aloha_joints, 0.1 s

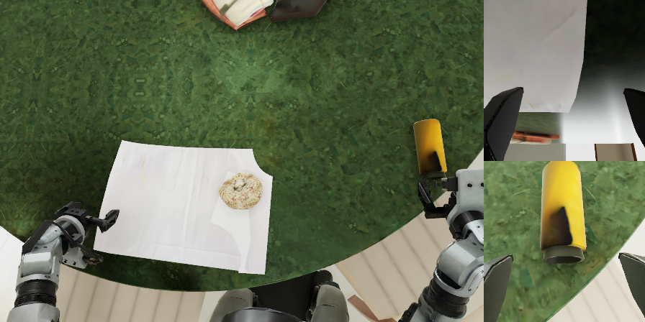R joints -40 -30 -21 -7 -23 74 64, 356 -267 72, 72 16 -67, 21 -98 -1, 81. L joints 66 93 47 12 98 -24 29, 189 412 33, 52 -1 -86, 2 100 0, 81. Camera 181 13 849, 19 13 -97, 18 -98 -10
[1.160, 1.626, 0.820, 0.207, 1.703, -0.416, 0.505, 0.98, -0.706, -0.530, -0.363, -0.129, -0.405, 1.287, 1.117, 0.99]

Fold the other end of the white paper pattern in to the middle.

[1.165, 1.628, 0.818, 0.215, 1.701, -0.414, 0.510, 1.00, -0.706, -0.530, -0.363, -0.128, -0.405, 1.286, 1.117, 1.00]
